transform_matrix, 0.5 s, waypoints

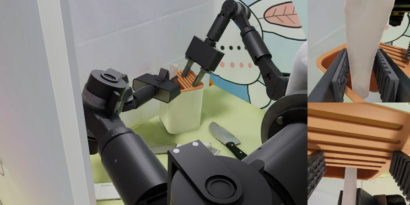R 631 -261 213, 12 50 -86, -98 21 -1, 65. L 655 -187 231, 28 -95 -16, -96 -28 -3, 25. Camera -128 598 895, 61 -55 -57, -67 -75 0
right matrix: -0.178 -0.977 0.117 0.631 -0.842 0.213 0.496 -0.261 -0.510 -0.010 -0.860 0.213; gripper: 0.065
left matrix: 0.020 -0.960 0.279 0.655 -0.163 -0.278 -0.947 -0.187 0.986 -0.027 -0.162 0.231; gripper: 0.025

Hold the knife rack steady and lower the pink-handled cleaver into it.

right matrix: -0.177 -0.977 0.115 0.630 -0.842 0.212 0.497 -0.262 -0.510 -0.009 -0.860 0.211
left matrix: 0.019 -0.962 0.274 0.655 -0.167 -0.273 -0.947 -0.188 0.986 -0.027 -0.166 0.226; gripper: 0.000
